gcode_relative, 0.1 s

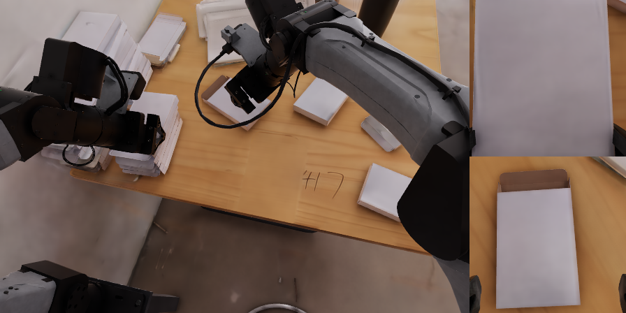R 456 91 86, 30 44 -85, 84 -54 2, 97. L 303 282 103, 47 -3 -88, -3 -100 2, 86. Camera 63 1 546, 43 18 -88, 20 -98 -10

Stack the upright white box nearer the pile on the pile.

T1 G91 G1 X-0.7 Y-0.1 Z-4.6 A-0.2 B0.4 C0.0 S97.9
T2 G91 G1 X-0.4 Y0.2 Z-2.7 A0.0 B0.1 C0.0 S83.3
